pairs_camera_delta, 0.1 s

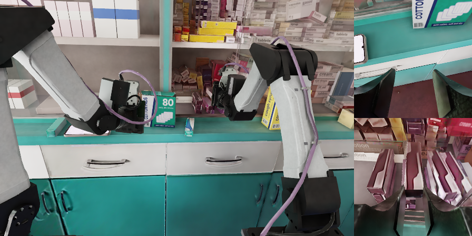R 168 -91 915, -15 -42 89, 99 -4 15, 24. L -151 22 717, 10 -8 99, 99 11 -9, 58. Camera 406, 3 -90 -44

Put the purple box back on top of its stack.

R: position x=-10 y=+14 z=+15 rotation rx=+0.0 ry=-1.4 rz=-0.6 grip=-7 | L: position x=+40 y=+0 z=+10 rotation rx=+0.0 ry=-2.0 rz=-1.6 grip=-1
